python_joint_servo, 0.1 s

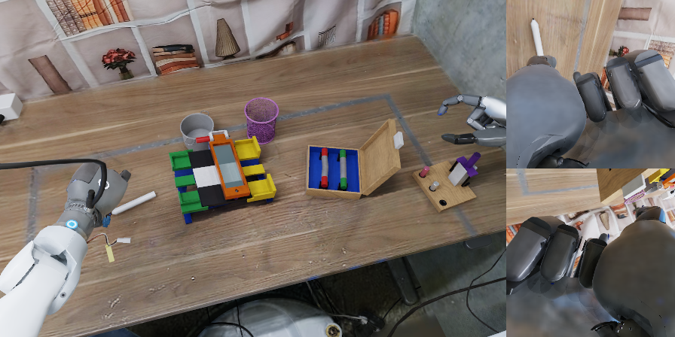R joints -64 -29 44 -82 -2 39 58, 462 -457 224, 32 74 -59, -94 29 -15, 48, tips -39 -141 230, -34 -197 230, -10 -145 131, 11 -149 125, 27 -153 115. L joints 79 66 -8 -133 70 -4 -25, 510 259 182, 48 25 -84, 83 -45 34, 33, tips -29 144 235, -29 185 235, -4 146 139, 19 148 135, 33 153 123. Camera 48 86 875, 53 -15 -83, -27 -96 0
right.servo_j([-1.114, -0.512, 0.775, -1.440, -0.038, 0.675, 1.006])
right.gripper.move(0.048)
right.move_thumb(-0.039, -0.141, 0.230)
right.move_index(-0.034, -0.197, 0.230)
right.move_middle(-0.010, -0.145, 0.131)
right.move_ring(0.011, -0.149, 0.125)
right.move_little(0.027, -0.153, 0.115)
left.servo_j([1.379, 1.145, -0.142, -2.316, 1.228, -0.076, -0.432])
left.gripper.move(0.033)
left.move_thumb(-0.029, 0.144, 0.235)
left.move_index(-0.029, 0.185, 0.235)
left.move_middle(-0.004, 0.146, 0.139)
left.move_ring(0.019, 0.148, 0.135)
left.move_little(0.033, 0.153, 0.123)

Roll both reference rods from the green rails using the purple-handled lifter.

right.servo_j([-1.109, -0.617, 0.780, -1.387, -0.086, 0.758, 1.039])
right.gripper.move(0.047)
right.move_thumb(-0.039, -0.140, 0.230)
right.move_index(-0.034, -0.196, 0.230)
left.gripper.move(0.035)
left.move_index(-0.028, 0.184, 0.235)
